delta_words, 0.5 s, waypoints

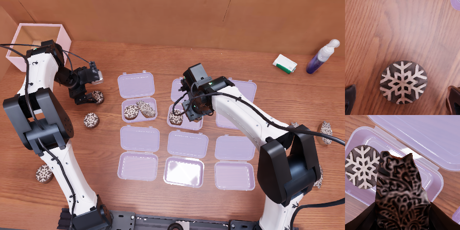R 86 712 333, -11 97 22, 91 1 42, 43. L -307 734 430, 34 93 13, 30 3 -95, 86. Camera 803, 1 91 41, 100 -1 0

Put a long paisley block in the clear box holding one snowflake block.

R right 2 down 4 near 4 tipnear 1 ccw 1 close 43 L left 1 down 3 cw 1 close 1
